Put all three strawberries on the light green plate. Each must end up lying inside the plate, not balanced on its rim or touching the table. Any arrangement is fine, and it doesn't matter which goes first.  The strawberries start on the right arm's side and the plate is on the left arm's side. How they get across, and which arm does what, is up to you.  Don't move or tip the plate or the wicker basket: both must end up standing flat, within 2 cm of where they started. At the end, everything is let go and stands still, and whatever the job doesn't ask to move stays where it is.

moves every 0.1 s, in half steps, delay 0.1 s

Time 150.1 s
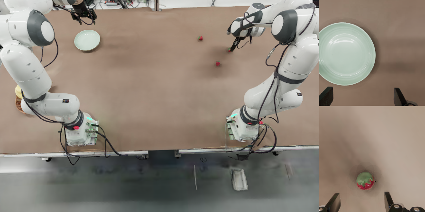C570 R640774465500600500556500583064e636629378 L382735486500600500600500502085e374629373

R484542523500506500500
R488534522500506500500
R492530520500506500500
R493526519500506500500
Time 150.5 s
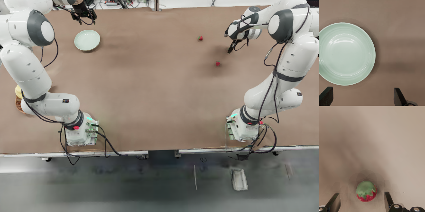C570 R638779466500600500556500583064e635632381 L382735486500600500600500502085e374629373

R493522519500506500500
R492522517499506498500
R494524516499506498500
R494520516499506498460
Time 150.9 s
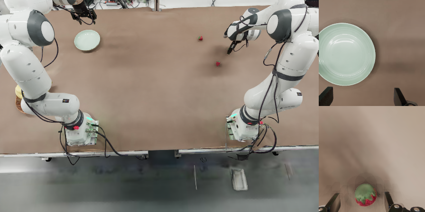C570 R638781466500600500556500583063e635633383 L382735486500600500600500502085e374629373

R494516516500506500460
R492512517500506500460
R492508517500506500460
R494506516499506498468
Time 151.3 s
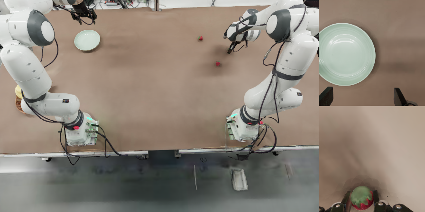C570 R638782466500600500557500582026e635634384 L382735486500600500600500502085e374629373

R494506516499506498474
R494506516499506498474
R493508514499506498474
R494508513499506498490
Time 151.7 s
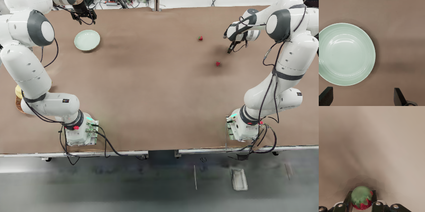C570 R638782467500600500557500582026e635634384 L382735486500600500600500502085e374629373

R495508511
R497506509
R498504508
R498504508
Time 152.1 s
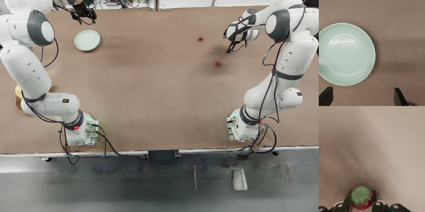C570 R638783467500600500557500582026e635634384 L382735486500600500600500502085e374629373

R498504508
R498504508
R499504506
R499504503
R503504501
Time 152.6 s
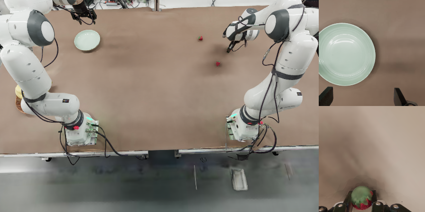C570 R637783468500600501559500581026e635635385 L382735486500600500600500502085e374629373

R502504499
R503504498
R503504498
R503504498
R503504498
R503504498
R503504498
R503504498
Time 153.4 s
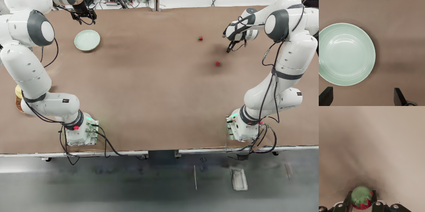C570 R637783468500600500559500581026e635635385 L382735486500600500600500502085e374629373

R503504498
R503504498
R503504498
R502486499
R502468499
R492440496500502500490
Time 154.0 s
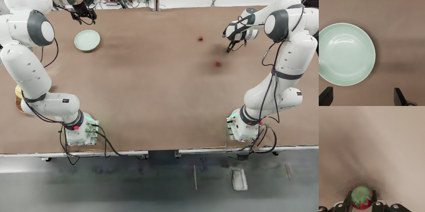C570 R637782468500600499559500581026e634634384 L382735486500600500600500502085e374629373

R481414496500506500490
R474400493500506500490
R450400485503506501490
R431410479503506501490
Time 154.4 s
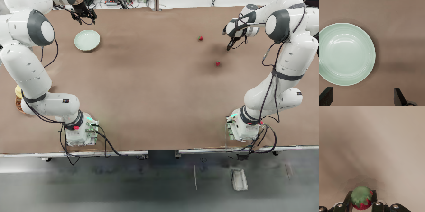C570 R634775470500600498562501579026e633632382 L382735486500600500600500502085e374629373

R419426472503508501490
R409446464502508499490
R407462461502508499490
R409470460502506499490
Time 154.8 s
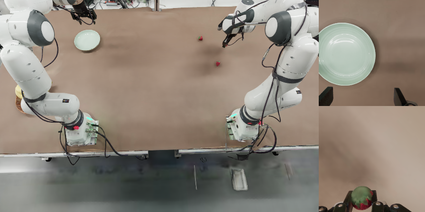C570 R619769468500600499566501575026e629629378 L382735486500600500600500502085e374629373

R410472461502506499490
R413472462502506499490
R414470464503506498490
R415470465503506498490
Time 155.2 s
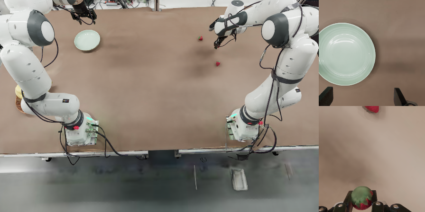C570 R606770466499600498569502572026e625629377 L382735486500600500600500502085e374629373

R413470466503506498490
R414470468503506498490
R414470471503506498490
R414470475503506498490
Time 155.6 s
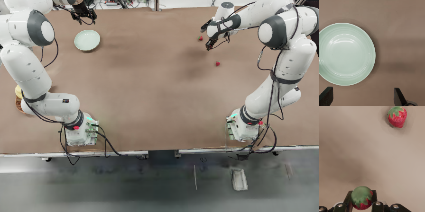C570 R592770462499600498572502569026e621629375 L382735486500600500600500502085e374629373

R415470480503506498490
R413472481503506498490
R411474485503506498490
R412478486503506498490
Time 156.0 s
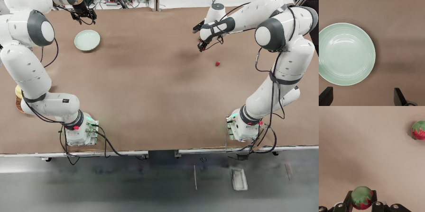C570 R576768458499600499576501565026e616629374 L382735486500600500600500502085e374629373

R410482487503506498490
R409486488502506499490
R408488491502506499490
R406488492502506499490
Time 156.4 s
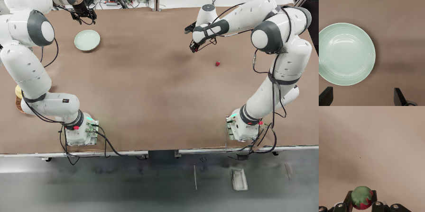C570 R564767455499600499579502562026e612631374 L382735486500600500600500502085e374629373

R406488492503506498490
R406488492503506498490
R406488492503506498490
R405486493502506499490
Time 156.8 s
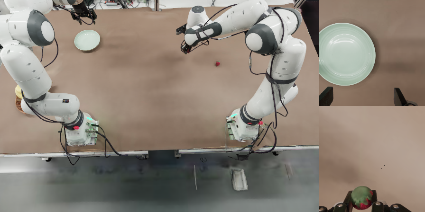C570 R549768453499600499581501558026e607633375 L382735486500600500600500502085e374629373

R407486494502506499490
R406486495502506499490
R403486495503506498490
R403486495503506498490
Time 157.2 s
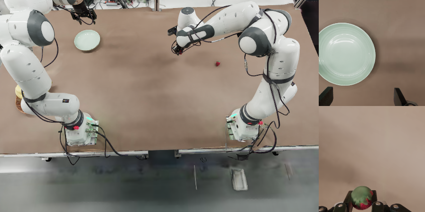C570 R535768451499600498584501554026e601637376 L382735486500600500600500502085e374629373

R403486495503506498490
R401486496503506498490
R404484496503506501490
R402484497503506501490
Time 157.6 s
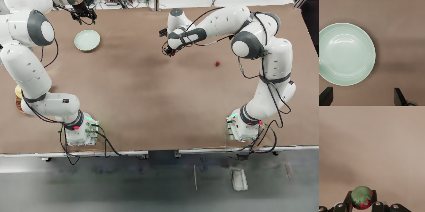C570 R521768448500600498586501551026e595642376 L382735486500600500600500502085e374629373

R402484497503506501490
R402484497503506501490
R400484497504508499490
R398484498504508499490
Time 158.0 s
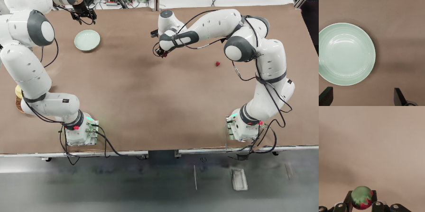C570 R507768445500600498588501547026e588648377 L382735486500600500600500502085e374629373

R399484500503508498490
R400496501503506501490
R402508505503506501490
R406516507504508499490
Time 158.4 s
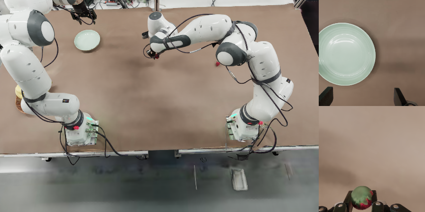C570 R491770442500600498590501543026e580658377 L382735486500600500600500502085e374629373

R423536510504508499490
R437552513504510499490
R459552518506508501490
R475544521506508501490
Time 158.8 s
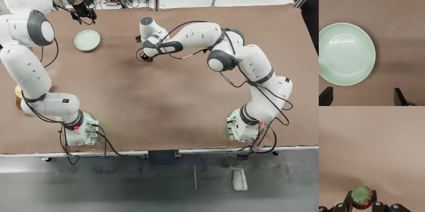C570 R484778440501600498592500539026e575667378 L382735486500600500600500502085e374629373

R485524522506506501490
R488506522507502503490
R488496522505500504490
R490500518505500504490
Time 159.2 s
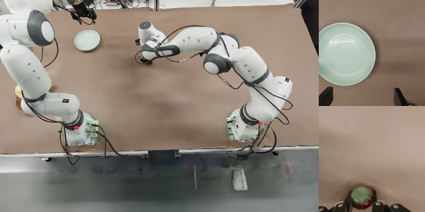C570 R483783441502600497593500537026e573672378 L382735486500600500600500502085e374629373

R490500518505500504526
R490500518505500504526
R490500518505500504526
R489498519505500504518
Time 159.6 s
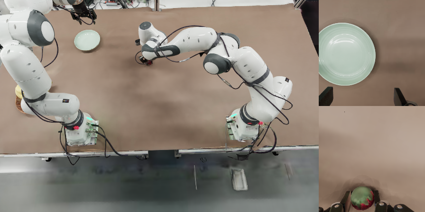C570 R483784441501600498593500536046e573672378 L382735486500600500600500502085e374629373

R491494515505500504506
R495490511
R497492509
R498492508
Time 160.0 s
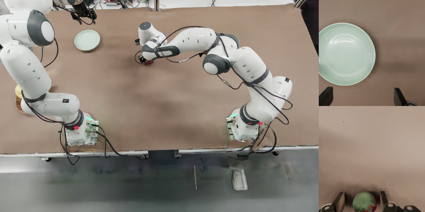C570 R482784442500600499593500536052e573673379 L382735486500600500600500502085e374629373

R500492507
R500492507
R500492507
R500490507
R500472507 L513504494500498500479
R501452504 L527508487500496500479
R511426502500502500500 L547516476500496500481
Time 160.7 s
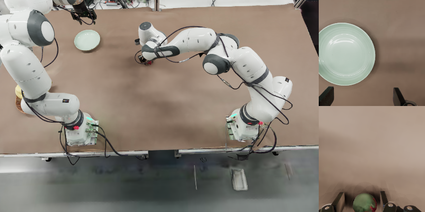C570 R482784443500600500593500536052e573673378 L383735486500600500600500503067e374629373

R525402498500504500500 L563524465
R536398493 L560524463501496502500
R568406484498506497512 L563526461
R596422475497506495512 L563522458504496502500
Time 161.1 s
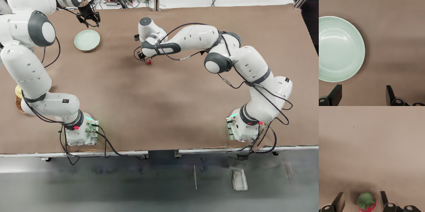C570 R481774446498600502594501534053e576668378 L392739483501600498600499504064e376629373

R612438469497506495511 L561520458504496502500
R622454467497506495500 L561518455505496504500
R627466464496506498500 L561518455505496504500
R626472462497506499500 L560518456505496504500
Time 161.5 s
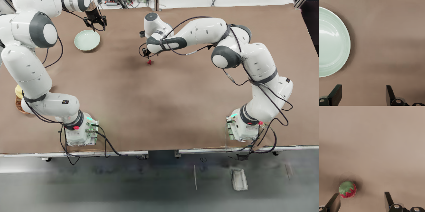C570 R496770446500600501595500531064e582655377 L404743478501600497600499506064e379628372

R625476461497506499500 L561518455505496504500
R627474460497506499500 L561518455507496503500
R624474459497506499500 L558518454507496503500
R624472459 L558518454507496503500
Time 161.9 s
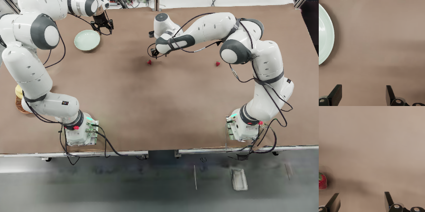C570 R511770444501600501596499526064e589646375 L414746473501600498600499509064e381628371

R624472459498504501500 L558518454505496504500
R619472459498504504500 L557518455505496504500
R622472460498504504500 L558518457507496503500
R622474460 L560520456506496501500
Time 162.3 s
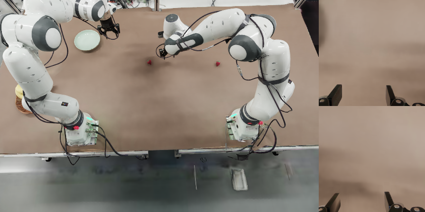C570 R525770443502600501598498522064e595639373 L424749467501600498599500511064e384628370

R619474459497502502500 L556520458506496501500
R618474458498502504500 L558520457506496501500
R617474456498502504500 L559522459507496503500
R613474457496502505500 L558522461505496504500
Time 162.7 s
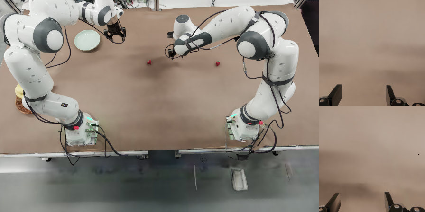C570 R540771442502600501598497519064e601633371 L434752462501600498599500513064e387628369

R616474457496504505500 L561524462504496502500
R616474457496504505500 L562528464506496501500
R611474458497504507500 L560530468506496501500
R610474456497504507500 L563536468506496501500
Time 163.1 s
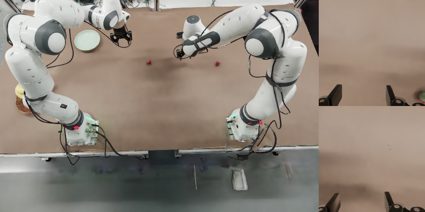C570 R553771441503600501599497516064e607630369 L443753456500600498599500514064e389628368

R612474455497504507500 L566538469
R607474456497504507500 L564538470
R609476454497504507500 L567538470504498502500
R609476454497504507500 L567538470504496502500
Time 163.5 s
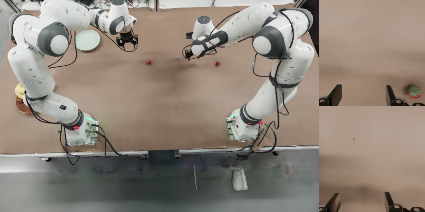C570 R569771440503600500599497512064e613626366 L454757450500600498599500516064e393629369

R606476457497504507500 L566536473504496499500
R606476457500504507500 L570536475504496499500
R606476457500504507500 L571536477
R602478454500504507500 L571536480504496502500
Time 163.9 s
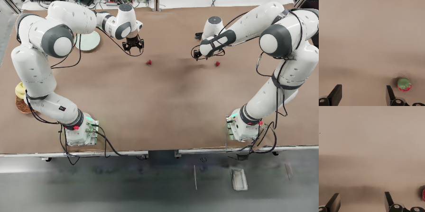C570 R582771439503600500599497510064e617623364 L462760445500600498598500518064e396630369

R603478453500504507500 L575536479
R600478456498504508500 L576536481504496499500
R593478455498504508500 L570536483
R569476459500502507500 L554530491
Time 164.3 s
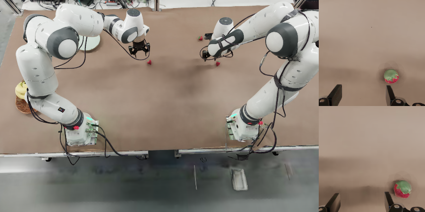C570 R598771437503600500600497506064e622621361 L473764440500600498598500520064e401633370

R557478460500502507500 L544528495504498499500
R546478460500502507500 L539524498
R542480462500502507500 L537522497
R539480465500500507500 L535522498504498499500
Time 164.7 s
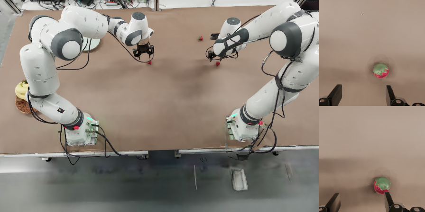C570 R604771436503600499600497504064e625620360 L477765438500600498598500520064e403634370

R535480465500500507500 L531520499
R525480465500500507500 L526520502
R522478464503500508500 L524518503
R520478465503500508500 L524518503506498501500
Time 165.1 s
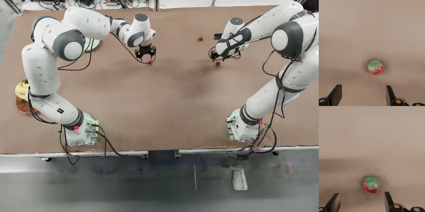C570 R608771436503600499600497503064e626620359 L480766437500600498598500521064e405635371

R523478466500500507500 L524518501
R525478465500500507500 L524518501
R518478466500500507500 L520518501
R513480465500498507500 L513516506
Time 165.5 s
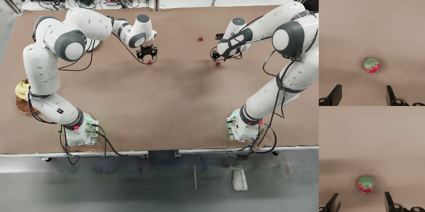C570 R611771436503600500600497501064e627620359 L482767435500600498598500522064e406636371

R508480466500498507500 L510516508
R504480466500498507500 L508514509
R504480466500498507500 L508514509
R504480466500498507500 L508514509
R504480466500498507500 L508514509
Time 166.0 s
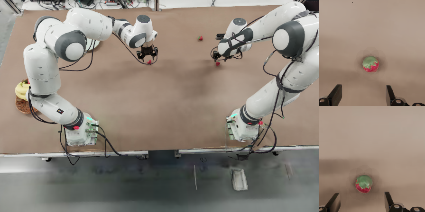C570 R611771436503600499600497501064e627619359 L482767436500600499598500522064e406636371

R504480466500498507500 L507514507
R504478466500498507500 L504510507
R505478471502498506500 L502506506
R503480479 L499500506
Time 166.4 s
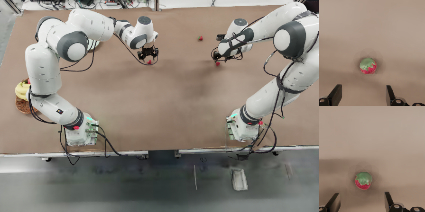C570 R612771433502600499600498502064e627619358 L483769436500600500598500522064e407637371

R500482486 L499498506
R499486491 L498498504
R500488493
R498488494
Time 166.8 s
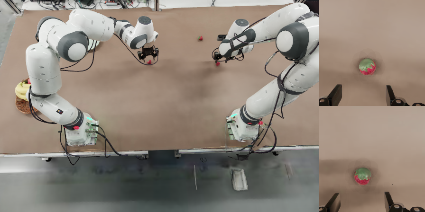C570 R612770432502600499600499502064e628618356 L483769436500600500598500522064e407637371

R498488494
R498488494
R498488494
R498488494
R498490494
R500492493
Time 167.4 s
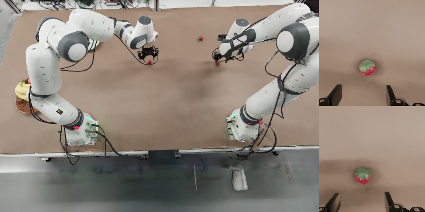C570 R612769432501600499600499502064e629618355 L483769437500600500598500522064e408637371

R499494496
hold
hold
hold
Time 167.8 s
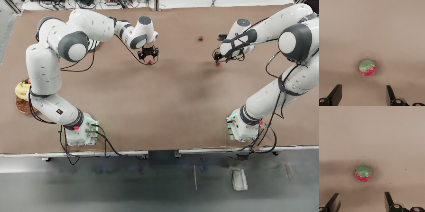C570 R612768432500600500600500502064e629618354 L483769437500600500598500522064e408637371

hold
R498514516 L499510513
R498528530 L497522528
R498548537 L498540533
R498564540 L500552533
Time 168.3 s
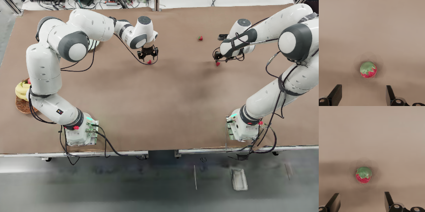C570 R612769433499600501600501502064e629618355 L482770439499600501597500523064e408638372

R496572541 L506556527
R495570539 L507550522
R496564534 L508540516
R494556528 L508532512
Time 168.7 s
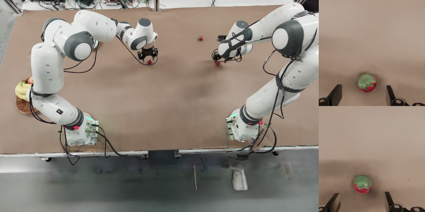C570 R612776436499600501600501502064e626621362 L482778442499600501597501523064e410643375

R495548522 L506526508
R493544519 L504522507
R495540518 L503520505
R495540518 L503520505
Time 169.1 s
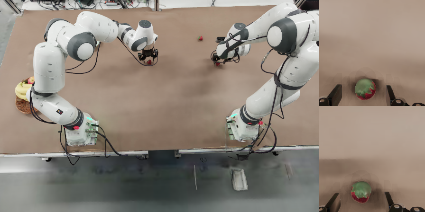C570 R612779436500600501600500502064e625623366 L483780442499600501597501523064e411645377

R495540518 L503522505
R495536518 L503518505
R494532516497500499460 L503514505499502498460
R494528516497500499460 L503510505499502498460
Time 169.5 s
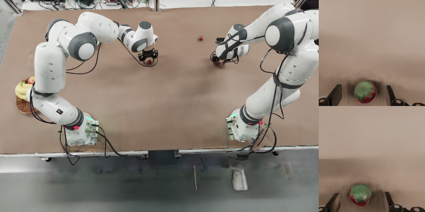C570 R612781436500600501600500502063e624624367 L482782442499600501597501523062e411645377

R495524515497498499460 L503506505499502498460
R495522515499498498460 L503504505499502498460
R495522515499500498468 L503504505497502499469
R495522515499500498475 L503506505497502499474
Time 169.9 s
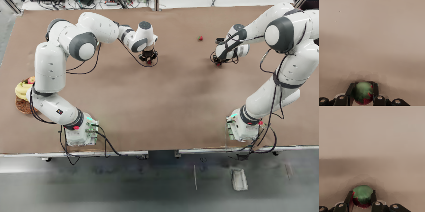C570 R612781437499600501600501502025e624624368 L483782442500600501597500523027e412646378

R494524513497500499475 L502506503497502499474
R494524513497500499475 L500504500497502499474
R494524513
R494524513
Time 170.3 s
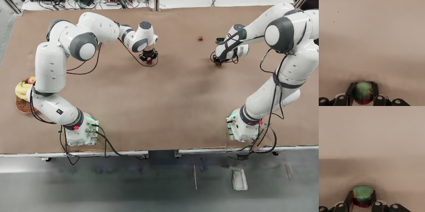C570 R612781437499600501600501502025e624624368 L483782443500600501597500523027e412646378

R494524513
R496522512
R498520511
R497520509
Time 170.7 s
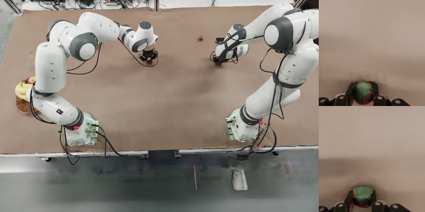C570 R612782437499600501600501502025e624624369 L483782443500600501597500522027e412646378

R497520509
R497520509
R497520509
R497520509
